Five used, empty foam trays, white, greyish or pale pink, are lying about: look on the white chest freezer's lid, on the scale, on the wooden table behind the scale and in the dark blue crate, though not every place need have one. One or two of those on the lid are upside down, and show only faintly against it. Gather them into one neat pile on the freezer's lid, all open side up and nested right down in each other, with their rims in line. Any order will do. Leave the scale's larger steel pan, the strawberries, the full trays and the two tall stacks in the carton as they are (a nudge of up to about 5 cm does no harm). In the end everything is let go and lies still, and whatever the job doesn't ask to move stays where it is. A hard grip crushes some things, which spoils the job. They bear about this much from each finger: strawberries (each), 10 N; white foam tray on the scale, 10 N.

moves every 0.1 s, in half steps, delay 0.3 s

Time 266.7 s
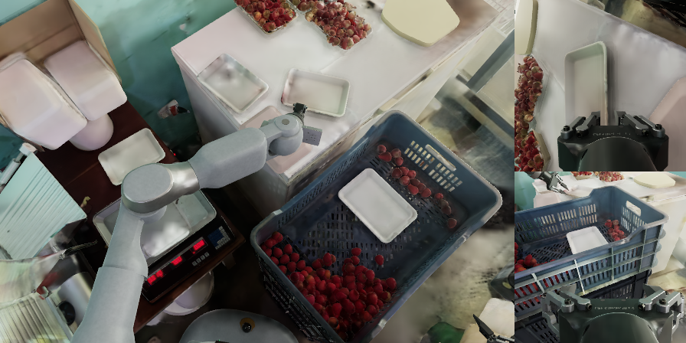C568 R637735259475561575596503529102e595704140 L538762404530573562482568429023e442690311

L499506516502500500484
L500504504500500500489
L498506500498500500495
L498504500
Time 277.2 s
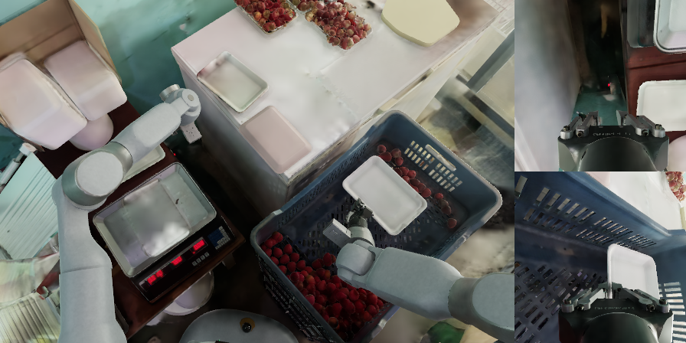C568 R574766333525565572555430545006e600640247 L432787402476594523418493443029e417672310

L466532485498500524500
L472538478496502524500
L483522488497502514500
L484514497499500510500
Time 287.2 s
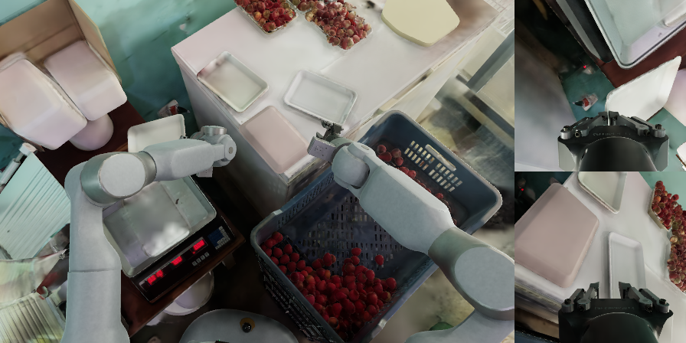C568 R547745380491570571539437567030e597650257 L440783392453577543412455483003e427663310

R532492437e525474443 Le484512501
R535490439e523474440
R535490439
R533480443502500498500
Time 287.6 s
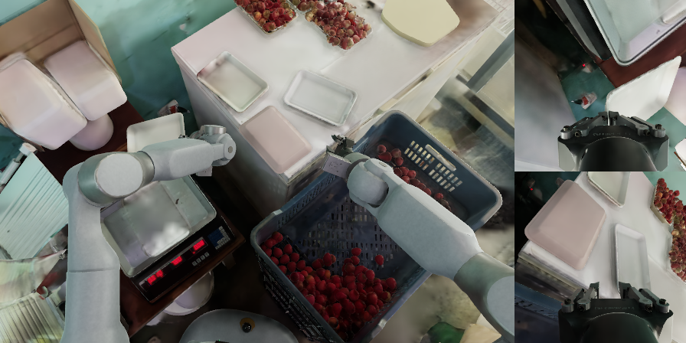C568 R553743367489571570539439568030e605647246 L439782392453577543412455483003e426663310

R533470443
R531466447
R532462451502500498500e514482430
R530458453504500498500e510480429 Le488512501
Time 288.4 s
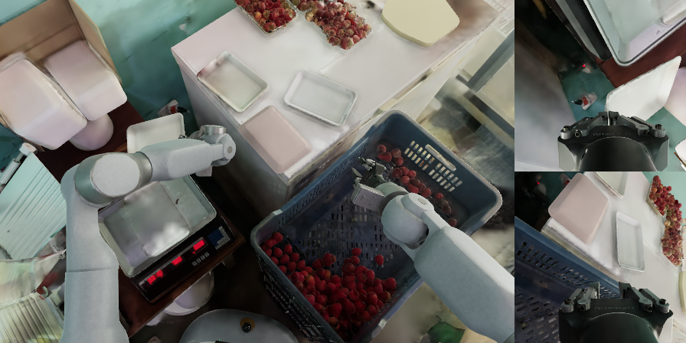C568 R566732346491570571538437567030e613641220 L439782392453577543412455483003e424665310

R512480477
R508486479502500500500e495484470
R507486483e492480477
R507490487502498498500
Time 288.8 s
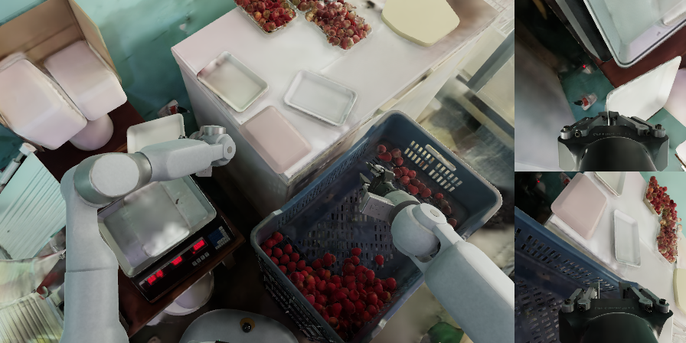C568 R569728341492569572537435566030e615641212 L439782392453577543412455483003e424665310

R503492490
R503494490 Le490510501
R503492490e493486489 Le490510501
R505492489e491482489
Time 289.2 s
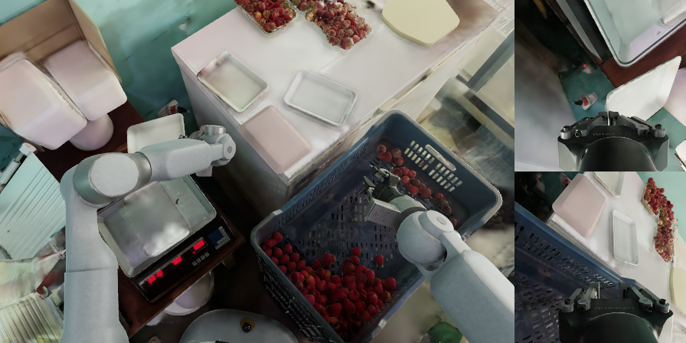C568 R571725338492568573537434566030e614639207 L439782392453577543412455483003e423665310

R505494491
R502496496
hold
hold
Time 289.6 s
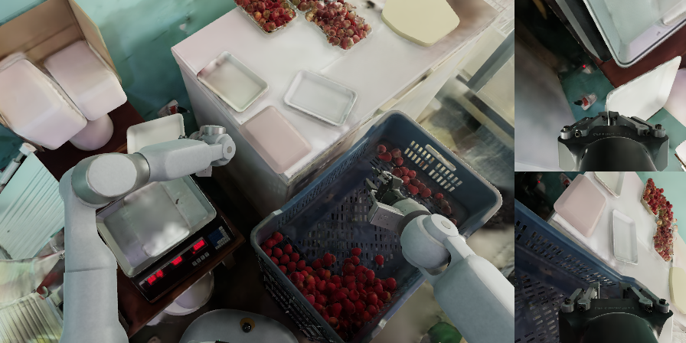C568 R572724336492568573537434566030e613637205 L439782392453577543412455483003e422666310

hold
hold
hold
hold
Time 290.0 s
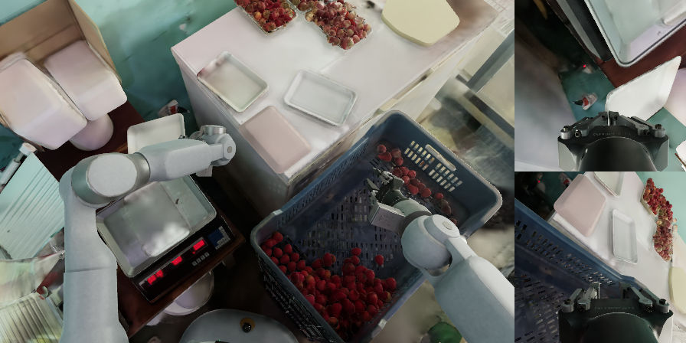C568 R572724336492568573537434566030e613637204 L439782392453577543412455483003e422666310

L524476496502512502500
L548452494502524504500
L572428493504532504500
L578422495505536506500
L580420501505538506500
L579420507503538506500e495454484
L574420521503538508500e495464486
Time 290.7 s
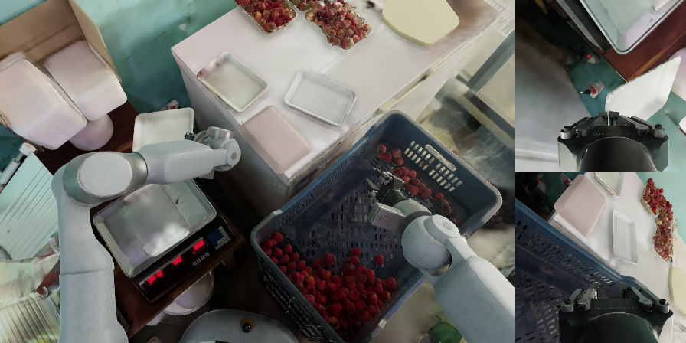C568 R572724336492568573536434566030e613637204 L449771392458574553412453497003e422659309

L577422533503538508500
L570440536503530506500
L563454534503524506500
L557464533503524506500
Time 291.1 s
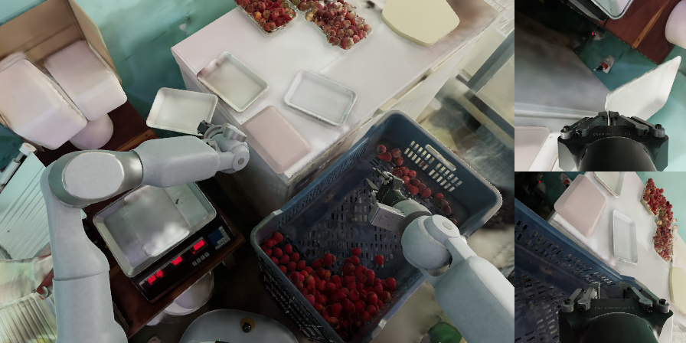C568 R572724336492568573536434566030e613637204 L465756395471571564417448520003e423650306

L536476521502514504500e506500499
L534490525500512504500
L549506536499520506500
L554506541501522506500
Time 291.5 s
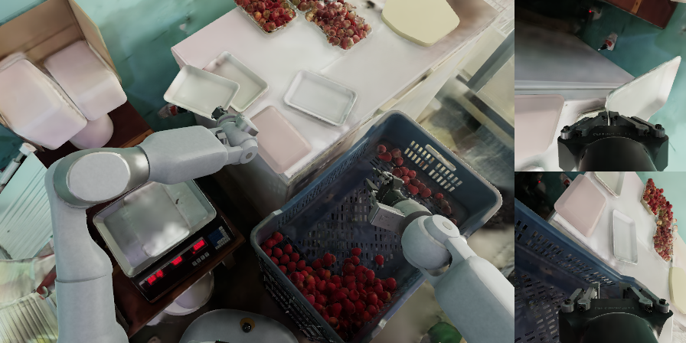C568 R572724336492568573536434566030e613637204 L478747401480569569424444534003e427647305

L531502529502512504500
L520510524500508502500
L522516524498512504500
L518516522500510504500
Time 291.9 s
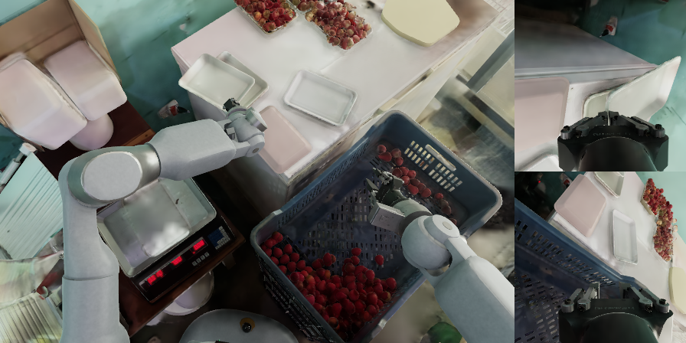C568 R572724336492568573536434566030e613637204 L487747407486568572431441543003e431649306

L514512519500508502500
L513510515500506502500
L509508513500504502500
L511508509500506502500
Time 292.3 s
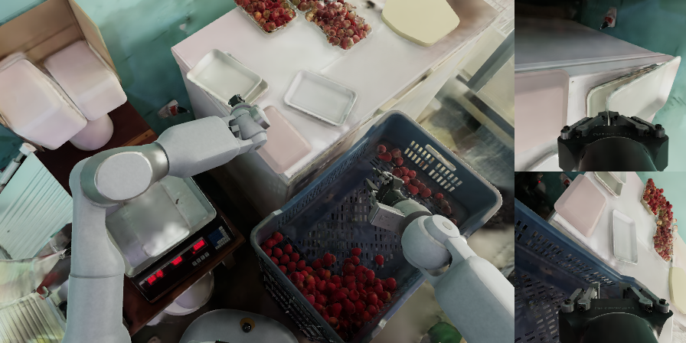C568 R572724336492568573536434566030e613637204 L492750411490568572436440548003e434652307

L507506509
L509506507500504500500
L511506507
L507506507500504500500
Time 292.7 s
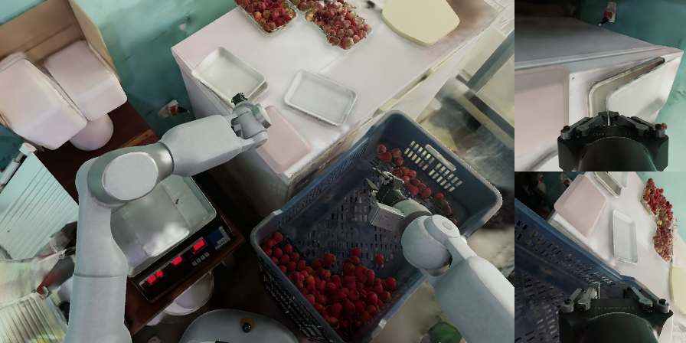C568 R572724336492568573536434566030e613637204 L494752413492568573439439550003e436654307

L507502505
L502500504
hold
hold
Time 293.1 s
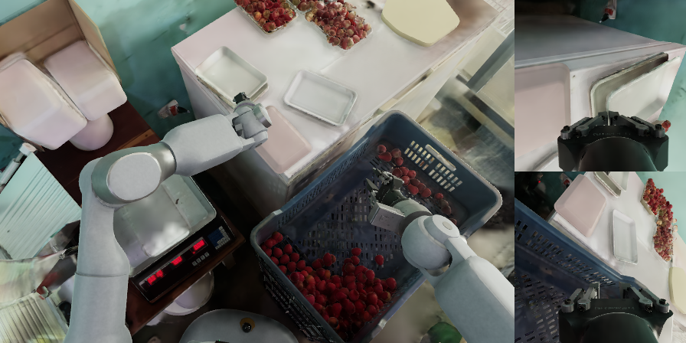C568 R572724336492568573536434566030e613637204 L495753414493568573440439552003e437655308

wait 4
L502514500
L502530498
L500524498500500500514
L498508500500500500509
L500496504500500500506
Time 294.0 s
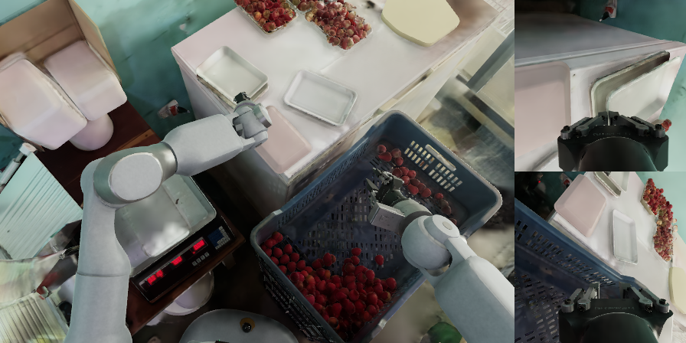C568 R572724336492568573536434566030e613637204 L496755414494568573440439552003e438655308

hold
hold
hold
L499488488
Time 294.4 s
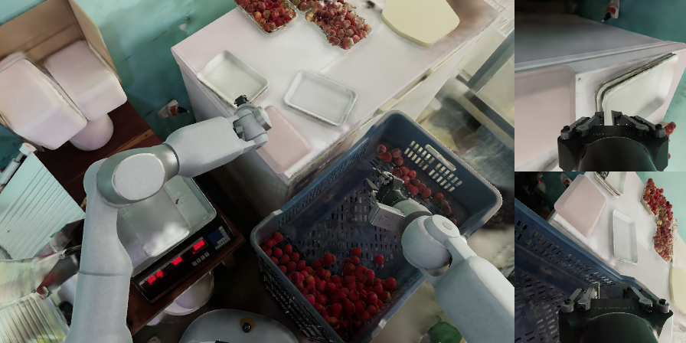C568 R572724336492568573536434566030e613637204 L496757414494568573440439552012e438657308

L500476478
L503460464
L504452453
L515466463497490488511
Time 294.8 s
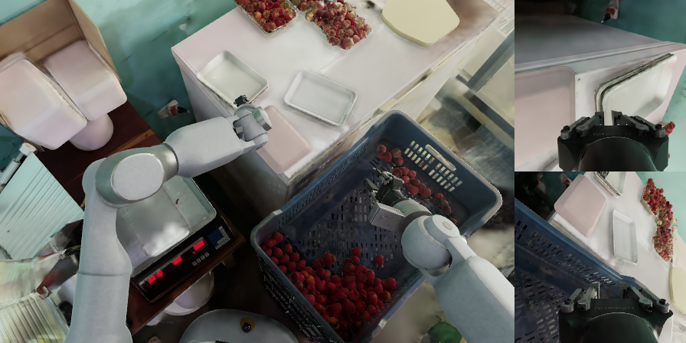C568 R572724336492568573536434566030e613637204 L495756413494568573441439552012e438656308

L522484476492480477511
L527496489491478473508
L526496498493476472500
L528500495491476471500e491528511
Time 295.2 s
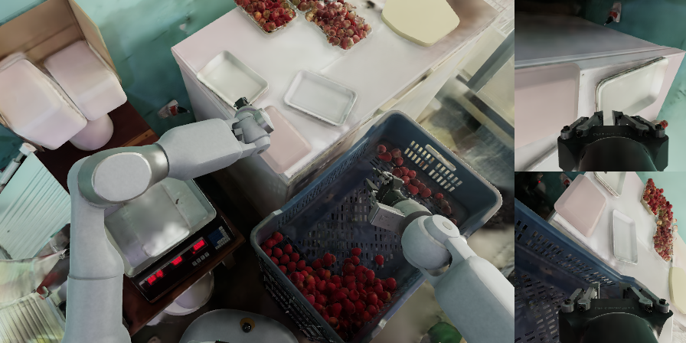C568 R572724336492568573536434566030e613637204 L497748406494570571435443550018e434650306

L528500497491476471500e489530511
L526500500491474471500
L528500497491476471500
L528498497493476472500
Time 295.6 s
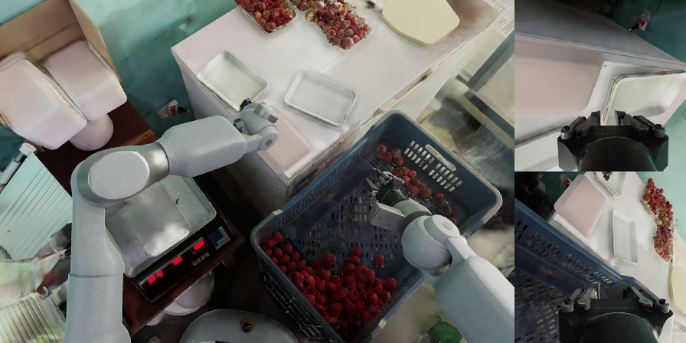C568 R572724336492568573536434566030e613637204 L502748404497575566417461540022e433653307

L526500498493474472500
L528504497491476471500e493536509
L528504497491476471500e491538509
L526504498489474471500
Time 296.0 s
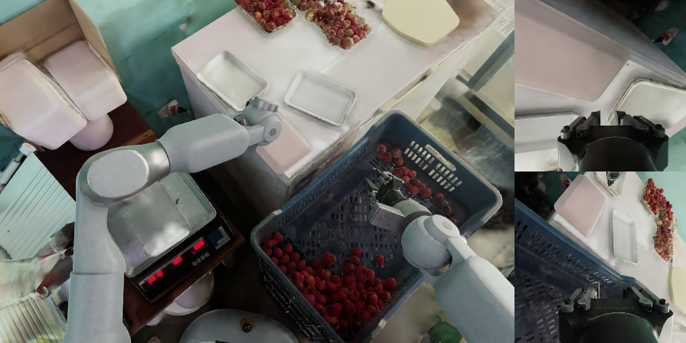C568 R572724336492568573536434566030e613637204 L507748404501579561405481526022e432658309

L528502497491476473500
L528500499491476473500
L528504497491476473500
L526504500491476471500
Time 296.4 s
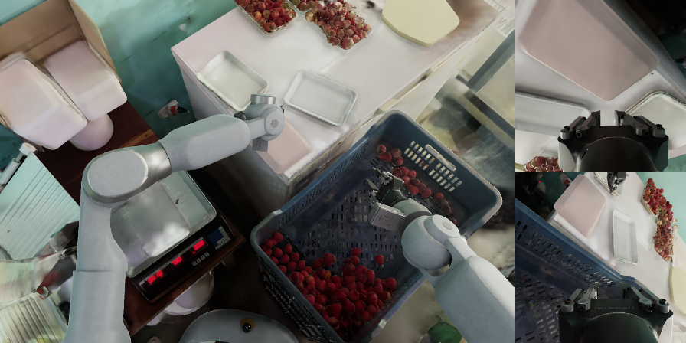C568 R572724336492568573536434566030e613637204 L512749403507582557400502510022e431664310

L528506497491476471500e494534505
L526506500491474471500
L526508498489476471500
L524508498489476473500
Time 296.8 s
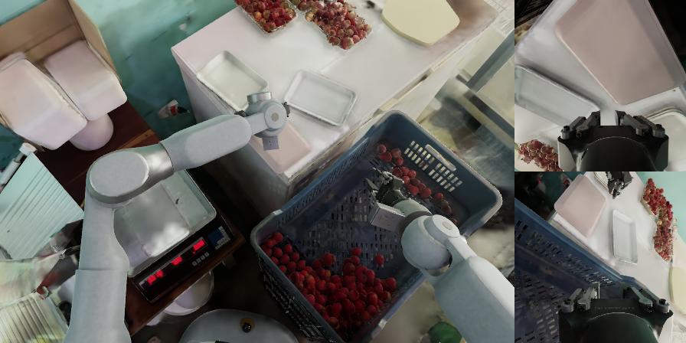C568 R572724336492568573536434566030e613637204 L517750402515583554403522492022e431668311

L524508502491476473500
L528510499491476471500
L528510497489476471500
L524510498489476473500
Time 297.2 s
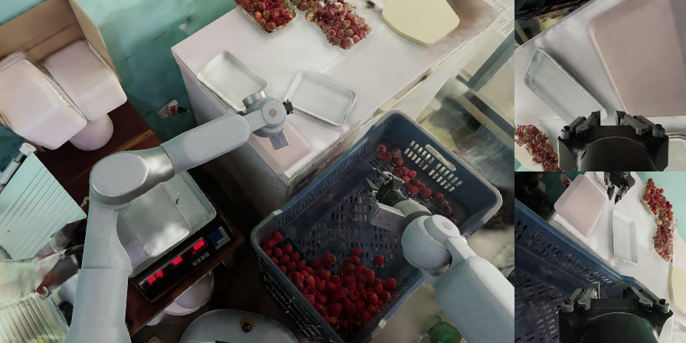C568 R572724336492568573536434566030e613637204 L522751402522583552412540474022e431674312

L526508500491476473500
L526510500491476471500e500514500
L524510500489476471500e500510500
L510506501495486486500
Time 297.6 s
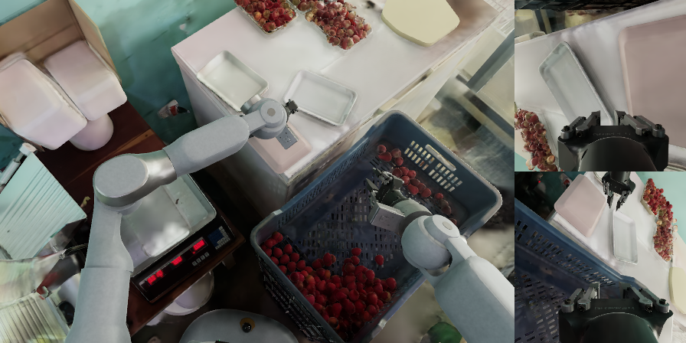C568 R572724336492568573536434566030e613637204 L528754401530581551428554457022e431680312

L512504501497488486500
L518506500494484482500
L516510499492486483500
L510504501497492490500e504492500
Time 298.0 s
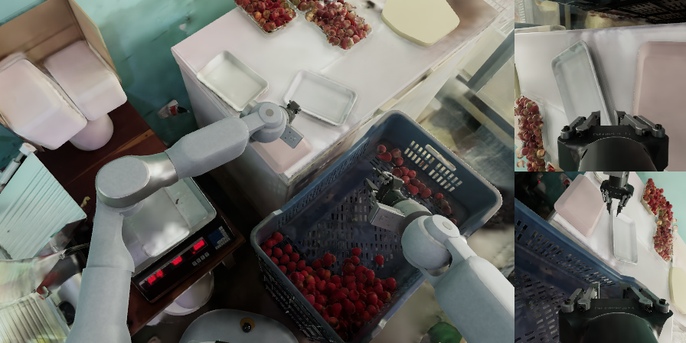C568 R572724336492568573536434566030e613637204 L532755400536578551444562445022e431682312

L506504503497492490500e504486500
L505502506497490490500
L507506505497488488500
L510508503495488488500
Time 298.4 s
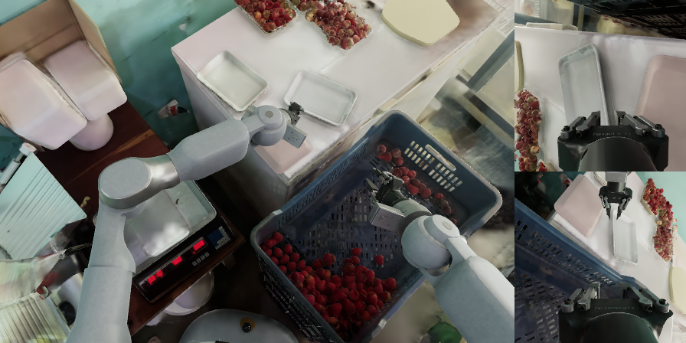C568 R572724336492568573536434566030e613637204 L535757400540576551455565438022e431685312

L508508501495492490500e504498500
L504502502499496494500e502488500
L496498504
hold
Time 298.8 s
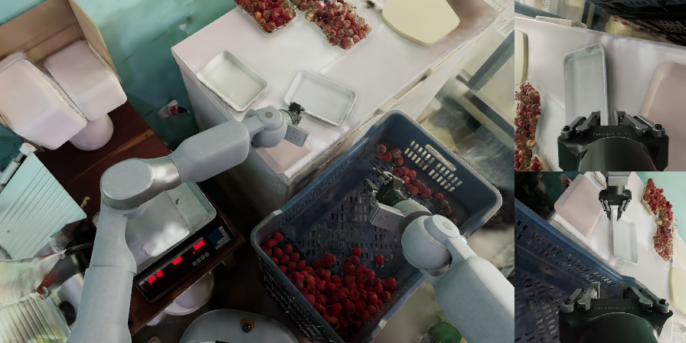C568 R572724336492568573536434566030e613637204 L536758400542575552465566434022e432686312

hold
hold
hold
hold
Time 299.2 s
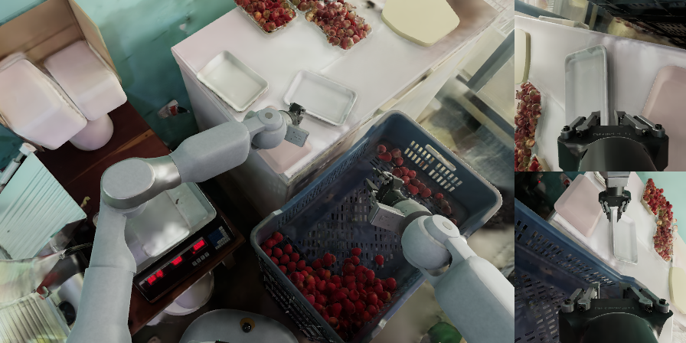C568 R572724336492568573536434566030e613637204 L537759400542574553466567434022e433685312

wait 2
L506518518
L511536535
L513544537
L509538533
L508526525500498500494e540502496
L506522518498498500494e534496495
L499508514500500502485
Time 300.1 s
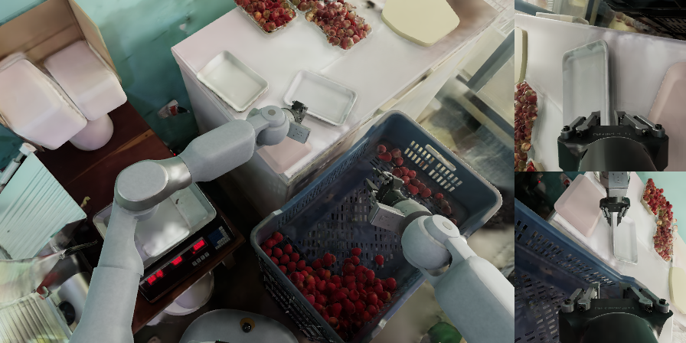C568 R572724336492568573536434566030e613637204 L539764406542574552466567434022e439688311

L499500508500500500488
L500500502500500500493
hold
hold
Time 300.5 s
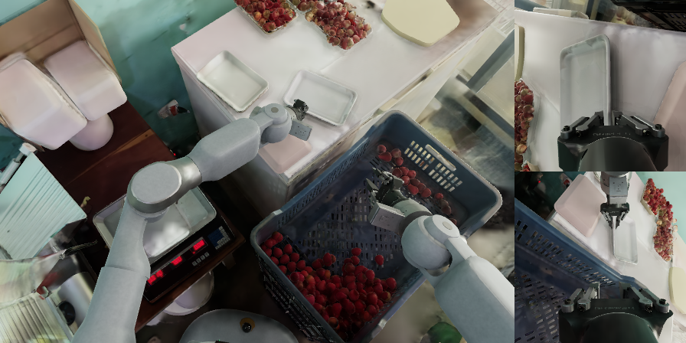C568 R572724336492568573536434566030e613637204 L541767409542574552467566433010e444688311

hold
L486478501
L472456507
L479460510
L496486500
